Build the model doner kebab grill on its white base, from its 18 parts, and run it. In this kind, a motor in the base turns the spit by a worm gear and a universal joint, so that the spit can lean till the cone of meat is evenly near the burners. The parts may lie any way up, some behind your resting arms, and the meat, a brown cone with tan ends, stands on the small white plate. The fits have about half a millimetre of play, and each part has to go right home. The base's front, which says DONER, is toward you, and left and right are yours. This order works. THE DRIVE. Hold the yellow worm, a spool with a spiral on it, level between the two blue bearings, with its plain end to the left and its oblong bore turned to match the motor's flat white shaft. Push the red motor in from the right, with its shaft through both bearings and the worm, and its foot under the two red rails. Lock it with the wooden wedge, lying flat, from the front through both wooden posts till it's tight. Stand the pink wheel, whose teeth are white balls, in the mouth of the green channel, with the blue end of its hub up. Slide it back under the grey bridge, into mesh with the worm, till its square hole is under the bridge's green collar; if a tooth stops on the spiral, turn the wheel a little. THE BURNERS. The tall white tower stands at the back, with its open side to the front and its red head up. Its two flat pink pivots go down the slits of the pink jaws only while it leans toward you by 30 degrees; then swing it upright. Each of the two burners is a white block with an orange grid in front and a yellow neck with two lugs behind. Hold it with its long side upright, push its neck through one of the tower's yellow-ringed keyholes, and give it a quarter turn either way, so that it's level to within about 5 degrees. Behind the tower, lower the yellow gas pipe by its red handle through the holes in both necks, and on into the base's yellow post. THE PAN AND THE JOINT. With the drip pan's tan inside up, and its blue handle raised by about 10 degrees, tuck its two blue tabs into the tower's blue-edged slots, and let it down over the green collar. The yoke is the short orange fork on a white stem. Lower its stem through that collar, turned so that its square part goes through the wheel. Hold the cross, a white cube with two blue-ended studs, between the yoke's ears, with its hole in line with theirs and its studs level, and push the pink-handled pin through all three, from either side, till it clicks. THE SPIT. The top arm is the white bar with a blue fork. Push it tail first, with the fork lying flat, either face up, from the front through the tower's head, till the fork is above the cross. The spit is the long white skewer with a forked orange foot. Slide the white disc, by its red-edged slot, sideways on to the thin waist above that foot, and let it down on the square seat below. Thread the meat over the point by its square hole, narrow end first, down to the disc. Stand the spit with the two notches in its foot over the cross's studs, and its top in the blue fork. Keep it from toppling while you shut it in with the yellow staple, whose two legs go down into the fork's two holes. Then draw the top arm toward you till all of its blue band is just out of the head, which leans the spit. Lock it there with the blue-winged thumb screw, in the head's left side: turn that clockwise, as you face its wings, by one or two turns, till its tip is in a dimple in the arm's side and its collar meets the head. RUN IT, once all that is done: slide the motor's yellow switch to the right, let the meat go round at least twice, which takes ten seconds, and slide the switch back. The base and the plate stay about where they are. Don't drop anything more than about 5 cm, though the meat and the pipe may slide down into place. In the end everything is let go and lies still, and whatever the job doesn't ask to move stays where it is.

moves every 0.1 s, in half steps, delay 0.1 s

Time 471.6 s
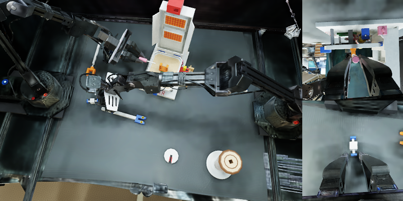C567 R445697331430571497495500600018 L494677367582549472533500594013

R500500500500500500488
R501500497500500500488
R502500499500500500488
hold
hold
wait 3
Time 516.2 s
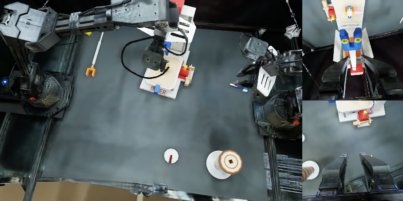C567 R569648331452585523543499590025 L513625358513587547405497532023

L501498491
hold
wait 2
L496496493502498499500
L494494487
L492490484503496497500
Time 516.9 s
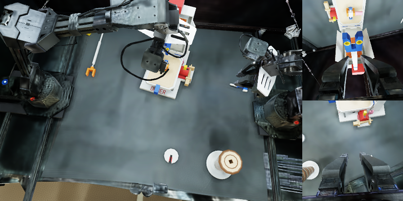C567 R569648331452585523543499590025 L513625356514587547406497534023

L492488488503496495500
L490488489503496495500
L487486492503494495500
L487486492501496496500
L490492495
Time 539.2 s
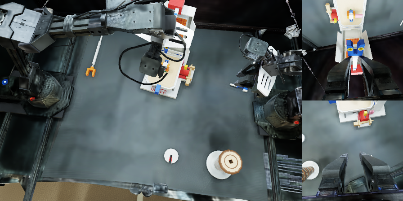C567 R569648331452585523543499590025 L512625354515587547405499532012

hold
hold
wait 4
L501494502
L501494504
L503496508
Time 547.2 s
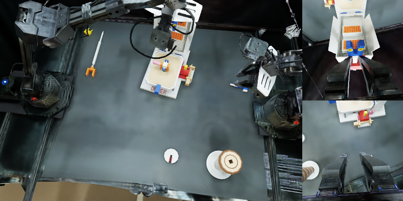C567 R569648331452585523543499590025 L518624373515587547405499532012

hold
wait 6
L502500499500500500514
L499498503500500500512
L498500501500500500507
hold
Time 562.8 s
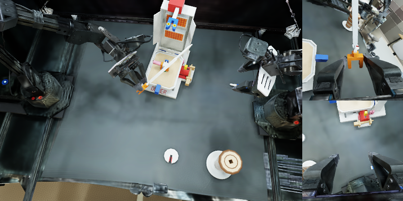C567 R569648331452585523542499591066 L497658326568534435459445428034

L578482463506506454490
L576486462506504456490
L575488464509500457490
L551488477505498471490
L541492478504498475490
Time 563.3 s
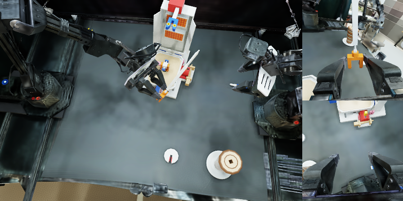C567 R569648331452585523542499591066 L513658319573517434442466426034

L543492483506496473490
L541494478508496472490
L530492482504498480490
L523490482503498484490
L523490486504496486490
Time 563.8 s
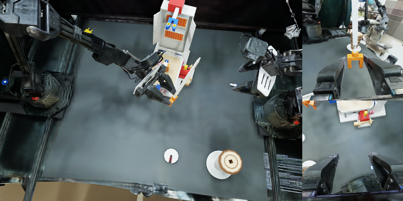C567 R569648331452585523542499591066 L521660317577509437439479423034

L521490487504498486490
L518492490504498488490
L516490490504498488490
L513490489503498489490
L513488487503498489490
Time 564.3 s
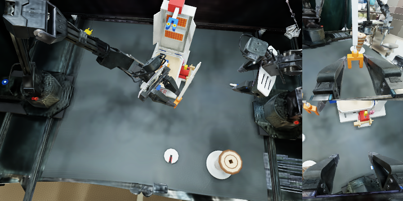C567 R569648331452585523542499591066 L524661315579507439440486421034

L512488485503500489490
L509488489501500489490
L506486492499500492490
L504482492500500494490
L502482493
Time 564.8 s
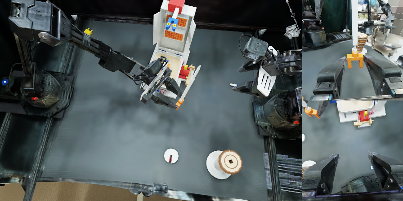C567 R569648331452585523542499591066 L526662315580505440441490420034

L499484492
L502482493
L501482496
L501484497
L500484500
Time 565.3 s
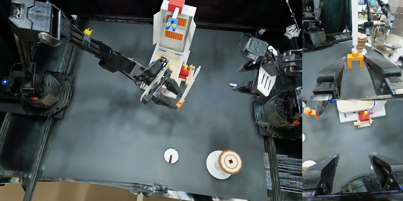C567 R569648331452585523542499591066 L526661314580504440440490420034

L499492498
L499496498
hold
hold
L515508495506496492490
L532516487511492484490
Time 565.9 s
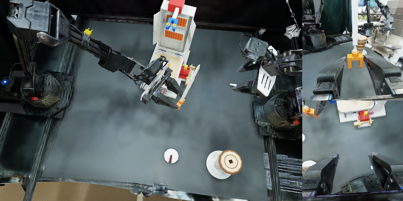C567 R569648331452585523542499591066 L527659314580503440441493420034

R493506492491510499500 L525520487507494489490
R486508484484520497500 L513522494
R481510475480526496500 L504516501
R475506468478526497500 L502516506
R475508468477530495500 L502516506
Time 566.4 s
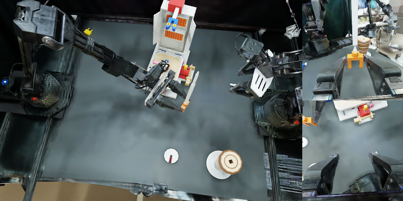C567 R567650329457588521554506584066 L530660312582499442442500418034

R474508467477532495500 L501516504
R473510465477532493500 L502512506
R473510463478532492500 L501506502
R475510464480534492500
R477512461481534494500 L499504503
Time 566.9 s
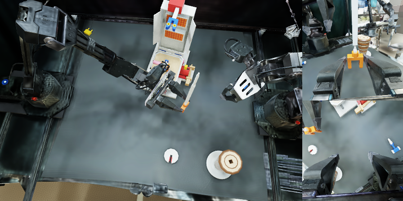C567 R562654323468593516576515564066 L530662312582500442442500418034

R478512459483534493500
R478514459484534491500
R480516458486534490500
R480516460487536492500
R482518460489536491500
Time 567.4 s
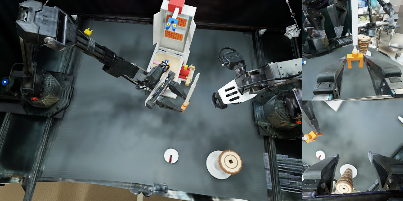C567 R558658315479597513592515537066 L530662312582500442442500418034

R484518459490538489500
R483518457490538489500
R485516456492538490500
R488520458494536489500
R488520458496536489500
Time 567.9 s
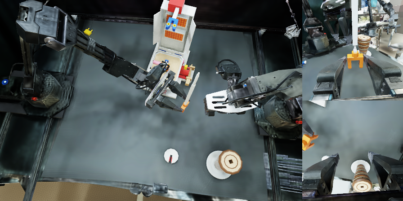C567 R555664307492599510600508505066 L530662312582500442442500418034

R492522456497538491500
R494522456499538490500
R507522445498538488500
R517522437496538489500
R518518429482520489500
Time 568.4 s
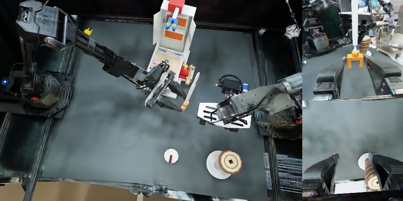C567 R554670298504599510596499472066 L530662312582500442442500418034

R513514424470502491500
R483514438461494496500
R456514451458492501500
R433512470460494505500
R422510480459496510500
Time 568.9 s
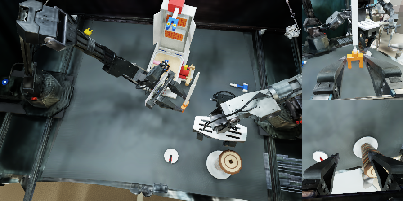C567 R551676285509599486596487474066 L530662312582500442442500418034

R441502486472500510500
R439502495475502513500
R430504494472500516500
R447498499479502513500
R471490501490504508500
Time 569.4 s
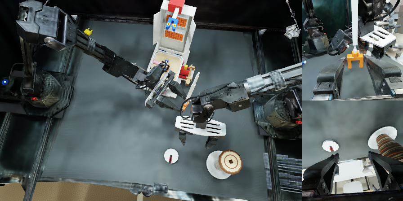C567 R537679283503594465597489479066 L530662312582500442442499418034

R491488497
R496488495
R497488492
R497486492
R496486495
R497488497
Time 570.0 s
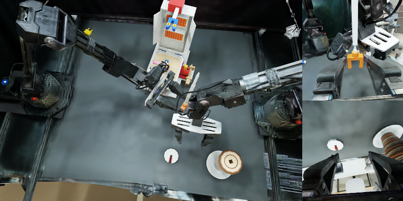C567 R535679283501593463597490477066 L530662312582500442442499418034

R499490498
R499492498
R500494500
R499496498
hold
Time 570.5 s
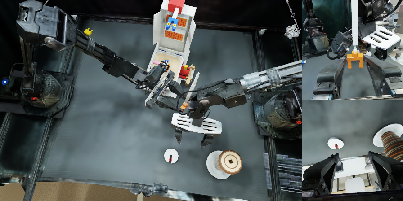C567 R535678283500593463597491478066 L530662312582500442442499418034

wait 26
L471498501
L442498505
L449496504
L444492510
L432494512
